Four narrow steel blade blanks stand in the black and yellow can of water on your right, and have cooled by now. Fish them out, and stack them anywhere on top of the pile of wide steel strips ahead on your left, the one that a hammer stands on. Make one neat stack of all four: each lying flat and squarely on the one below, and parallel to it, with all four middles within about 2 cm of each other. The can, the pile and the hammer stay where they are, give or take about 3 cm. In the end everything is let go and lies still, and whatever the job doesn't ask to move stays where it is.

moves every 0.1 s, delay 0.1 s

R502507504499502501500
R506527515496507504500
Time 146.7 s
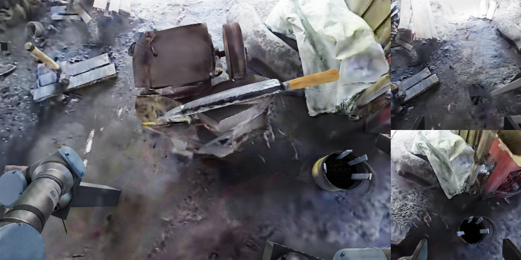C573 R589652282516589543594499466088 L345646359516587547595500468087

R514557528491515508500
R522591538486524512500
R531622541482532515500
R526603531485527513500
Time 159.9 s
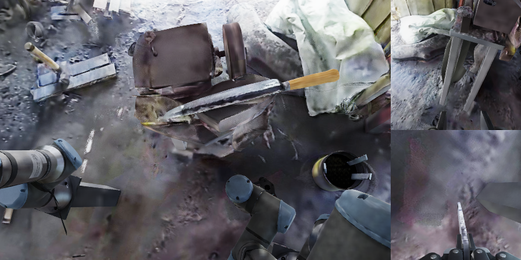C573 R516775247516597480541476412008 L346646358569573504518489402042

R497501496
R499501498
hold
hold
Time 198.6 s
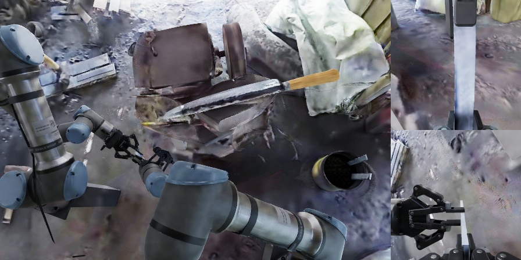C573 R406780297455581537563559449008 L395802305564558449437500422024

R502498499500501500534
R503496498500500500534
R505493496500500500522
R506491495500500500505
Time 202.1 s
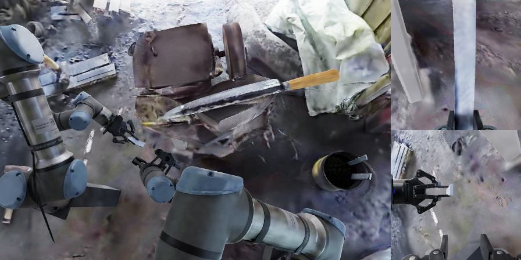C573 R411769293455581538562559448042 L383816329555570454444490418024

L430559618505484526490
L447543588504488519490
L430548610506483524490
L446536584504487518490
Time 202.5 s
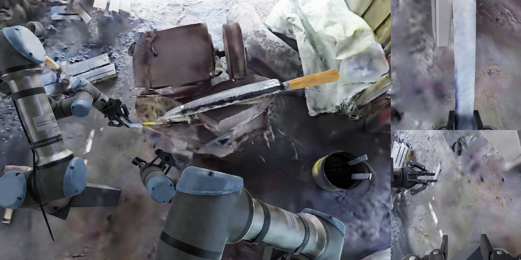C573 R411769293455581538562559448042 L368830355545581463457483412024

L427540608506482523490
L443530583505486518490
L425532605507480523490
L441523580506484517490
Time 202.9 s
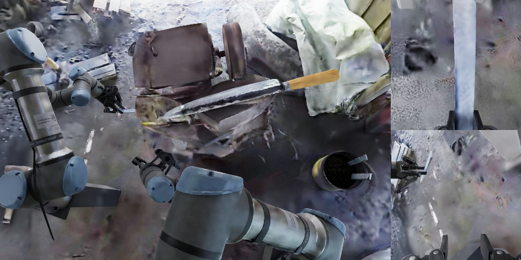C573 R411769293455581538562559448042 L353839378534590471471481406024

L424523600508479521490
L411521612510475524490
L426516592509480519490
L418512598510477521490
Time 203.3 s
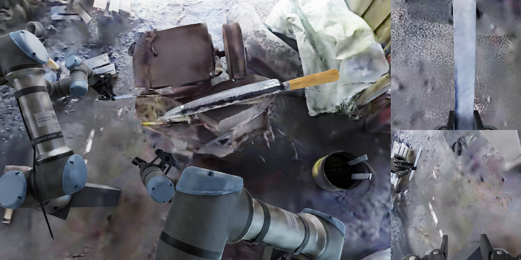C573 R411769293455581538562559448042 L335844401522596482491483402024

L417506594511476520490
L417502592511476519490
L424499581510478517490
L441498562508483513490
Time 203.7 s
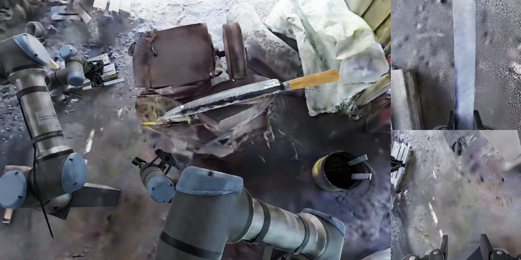C573 R411769293455581538562559448042 L316846424508599493512492401024

L461498540506488509490
L477499523503493505490
L488500512502496503490
L494501507
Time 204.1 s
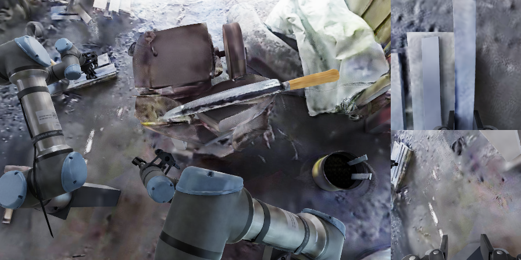C573 R411769293455581538562559448042 L305846436499600499524499403024

L497501503
L499501502
hold
hold
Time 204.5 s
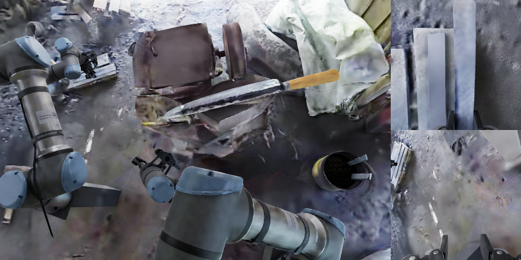C573 R411769293455581538562559448042 L304846436498600499525500403024

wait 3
R504501500499501500500
R514505498496504499500
R529511495491509499500
R549517491485515498500
R568523486479521497500
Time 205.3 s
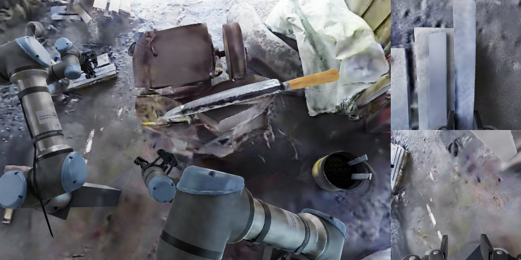C573 R415771292457583536560556443042 L304846437498600499525500403024

R587527480474528496500
R603530472470535495500
R617530463467541494500
R627529454466545492500
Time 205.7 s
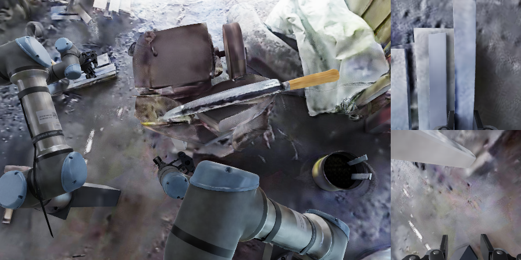C573 R433777288466590527548542423042 L304846437498600499525500403024

R600521462473536494500
R603518455473538492500
R606515449473541491500
R613512440472546489500
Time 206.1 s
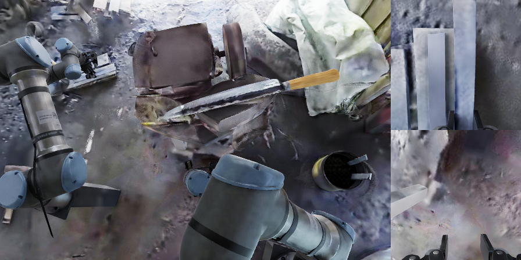C573 R460783278478597513520517404042 L304846436498600499525500403024

R590508450478537491500
R590505446478538489500
R586502443479537489500
R586499440479538488500
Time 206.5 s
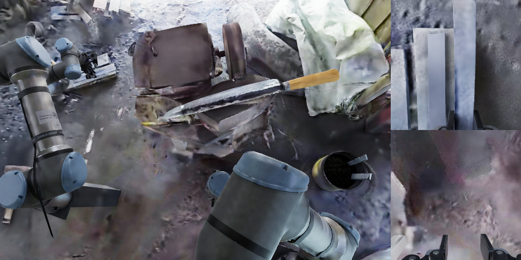C573 R483785266488599498487497401042 L304846436498600499525500403024

R580497441480536488500
R568496448483531489500
R550496460487524492500
R533497473492516494500
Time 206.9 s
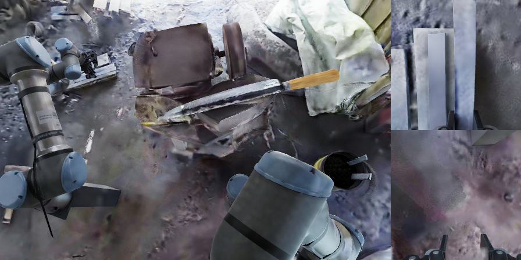C573 R504785251496598483456483412042 L304846436498600499525500403024

R519498484495509497500
R510499491498505498500
R505499496
R502499498
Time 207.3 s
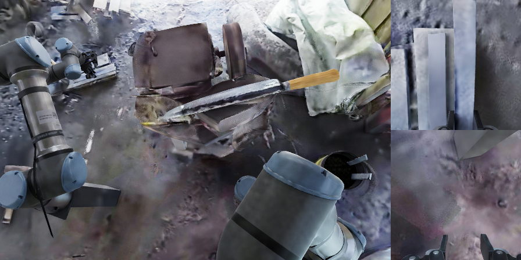C573 R509785247497598479449481416042 L304846437498600499525500403024

hold
hold
R501500502
R503501508500503500500
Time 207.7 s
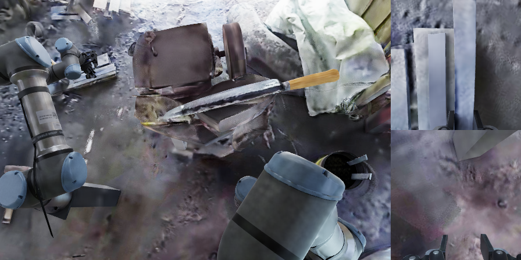C573 R509784247497598479448481417042 L304846437498600499525500403024

R506502517501507501500
R511504529502511501500
R518505541503516501500
R528507553504521501500
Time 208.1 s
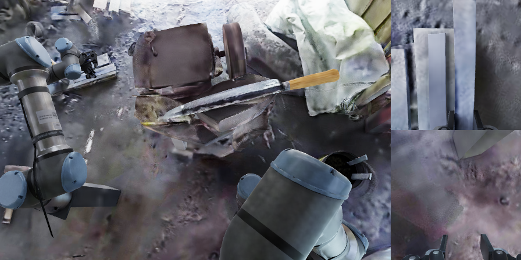C573 R511785251496598480443481420042 L304846437498600499525500403024

R539508563505525501500
R552509571506530501500
R567510576506533500500
R583510577507536500500
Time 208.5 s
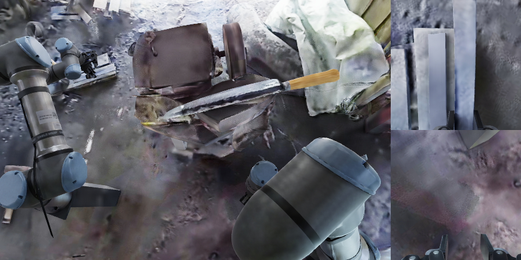C573 R520787266491599486427484434042 L304846437498600499525500403024

R600510575507538499500
R616510570507540498500
R594507551506531498500
R605507543506531498500
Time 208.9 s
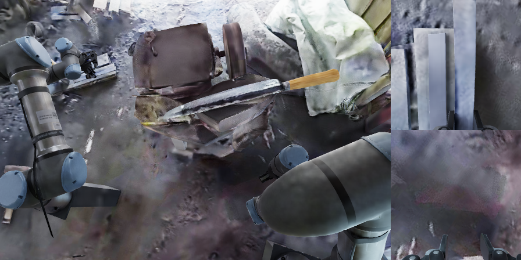C573 R540789282489599494411487456042 L304846437498600499525500403024

R616507534506532497500
R633507526506535497500
R609506517504528497500
R617506507504529497500
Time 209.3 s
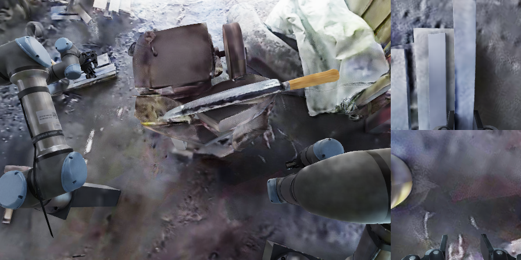C573 R567790292490600502402491481042 L304846437498600499525500403024

R622505496504529496500
R631505486504531496500
R605504486503525496500
R604504477503524496500
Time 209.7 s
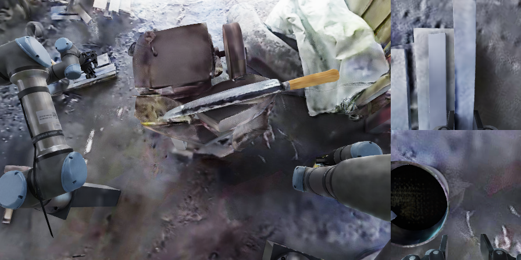C573 R595791292494600507400494505042 L304846437498600499525500403024

R600504471502523496500
R598504465502523496500
R592503463502521496500
R577503465501518497500
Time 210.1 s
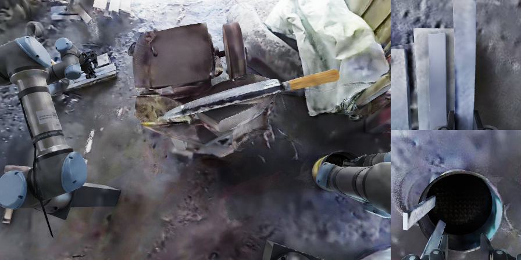C573 R622792285500599510404497527042 L304846437498600499525500403024

R557502472501513498500
R537502481500509499500
R522502488500505499500
R512501494
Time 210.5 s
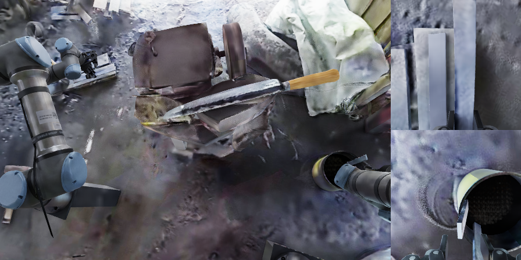C573 R634792279503599511407498537042 L304846437498600499525500403024

R506501497
R503501499
R502501500
hold
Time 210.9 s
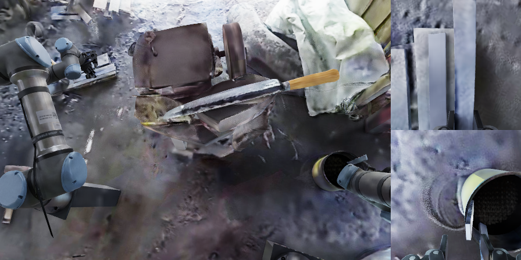C573 R636792278503599510408499538042 L304846437498600499525500403024

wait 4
R499502500500499502500 L496502505
R498504501500498504500 L493504509
R497506501500497506500 L490507514
R496508501500497507500 L489509515
R496509501500496507500 L488510517
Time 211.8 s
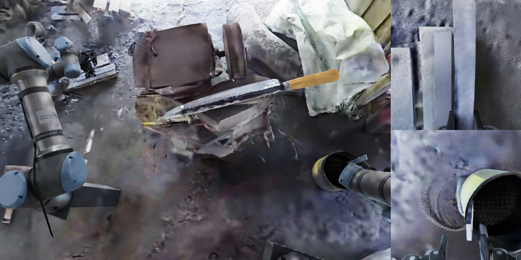C573 R637793278501599511407497537042 L303846439498600500525500403024

R496508501500497507500 L488509516
R496511502500495509500 L490513513
R495513502499494511500 L492517509
R494514503499494512500 L495519506
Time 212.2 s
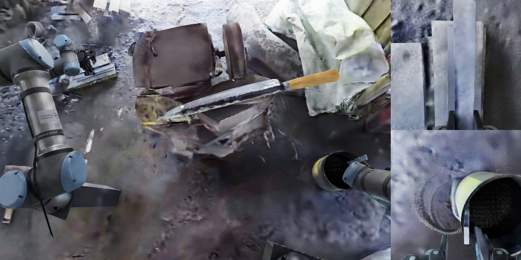C573 R636796278494599510406491534042 L300848443498600500525500403024

R494517502499495510500 L497517503
R495519502500497507500 L498513501
R495522502500498504500 L499510500
R495523502 L499508499
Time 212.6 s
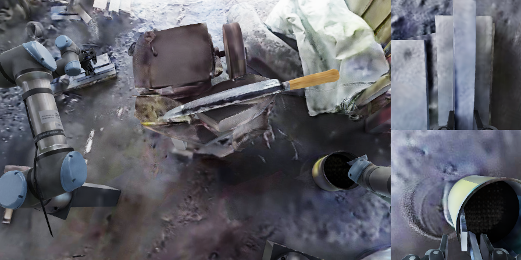C573 R634800279485598509406483530042 L299852444498600500525500403024

R496521502 L500507499
R497518502 L500506499
R497512502500500500460 L500505498500501500519
R498508501500500500460 L500504498500501500519
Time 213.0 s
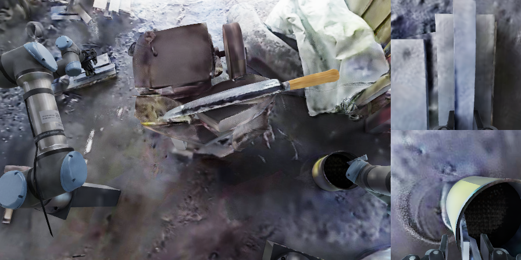C573 R634805279485598509406482529042 L299853445498600500525500403024

R499504501500500500460 L500503498500501500519
R499501501 L500503499500500500519
R500498500500500500474 L500499498499500500511
R500497500500500500490 L500494498
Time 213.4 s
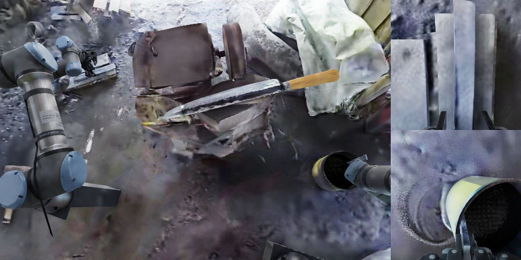C573 R634806280485598509406482529010 L299853445498600500524500403043

R500496500500500500492 L500489498
R500496500500500500492 L500485499
R500496500500500500492 L500481500
R500497499 L500482500
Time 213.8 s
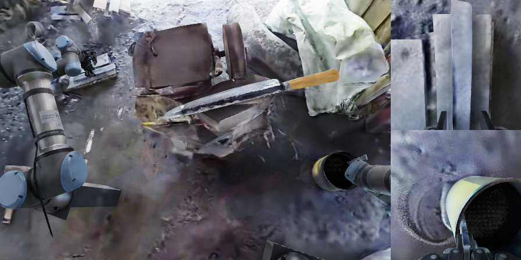C573 R634805280485598509406482529008 L299851444498600499524500403042

R500497499 L500482500
R500497499 L500484501
R500497500 L500485501
R500497500 L500486501
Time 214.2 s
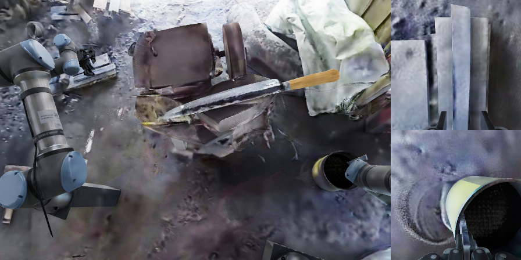C573 R634805280485598509406482529008 L299848444498600499524499403042

R500498500 L500487501
L500490501
R500498500 L500493500
R500496500 L500495500
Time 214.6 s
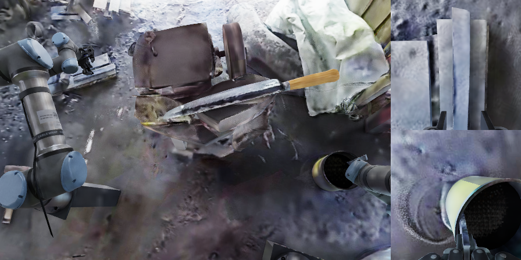C573 R634804280485598509406482529008 L299846444498600499524499403042

R499495500 L500496500
R499495500 L500497501
R499495500 L500497501
R499495500 L500498501
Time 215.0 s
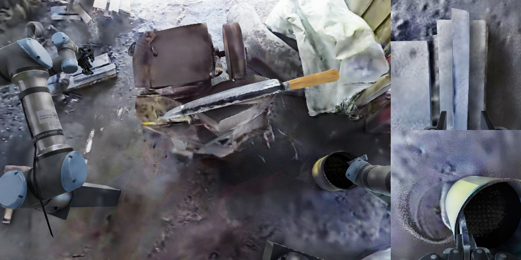C573 R634803280485598509406482529008 L299845444498600499524499403042

R499496500
R499496500
R499496500
R500496500
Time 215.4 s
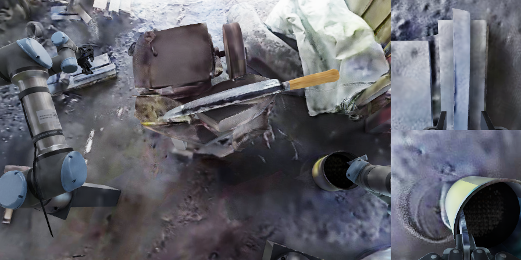C573 R633802279485598509406482529008 L299844444498600499524499403042

R500496501
R500496501
R499496501
R499496500
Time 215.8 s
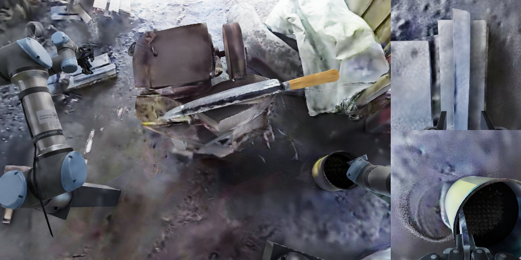C573 R633801280485598509406482529008 L299844444498600499524499403042

R499496500
R499497500
R499498500
hold
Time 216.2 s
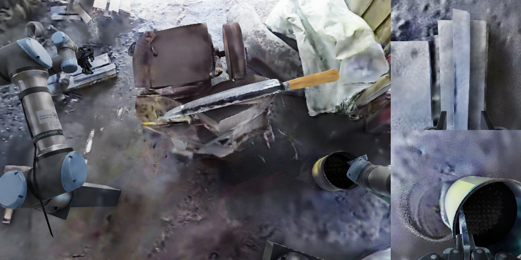C573 R633800279485598509406482529008 L299844444498600499524499403042

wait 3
R496495503
R486483510498500497492
R470464519496499494492
R450443527494498490492
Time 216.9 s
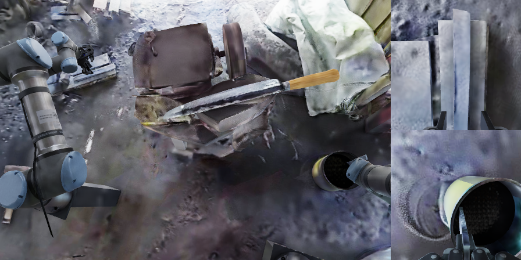C573 R631798281486599509406484529008 L299844444498600499524500403042

R431425530493497486492
R416413528494496483492
R432431519496497486492
R427429512498497485492
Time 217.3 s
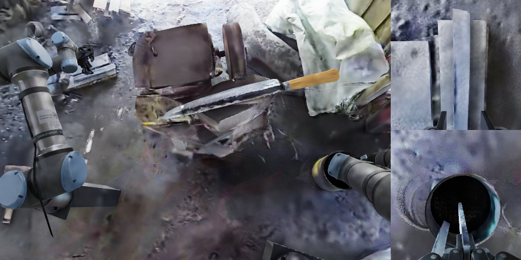C573 R617782287495600503404494528008 L299845444498600499524499403042

R426431504501497484492
R424430498503496483492
R428435493505496483492
R440446490506497485492
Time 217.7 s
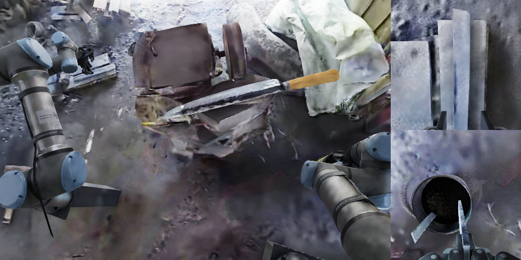C573 R597763290510599503403509525008 L299845444498600499524499403042

R456461490505498488492
R472475492504499492492
R484486495502499495492
R492493497
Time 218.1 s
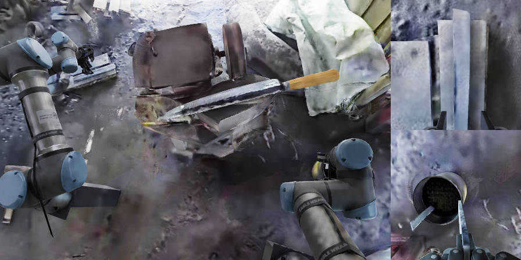C573 R587754288519598507404516524008 L299845444498600499524499403042

R497497499
hold
hold
hold
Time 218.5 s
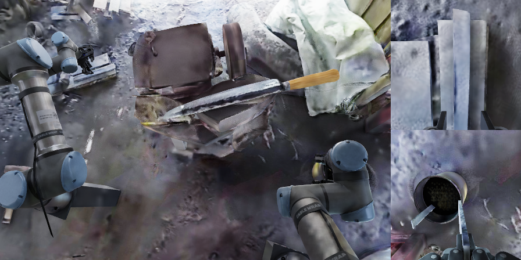C573 R586753287520598508404518523008 L299845444498600499524499403042

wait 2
R495502501500498501492
R481506504499492501492
R459511507497483502492
R433518508496472502492
R408524506494461503492
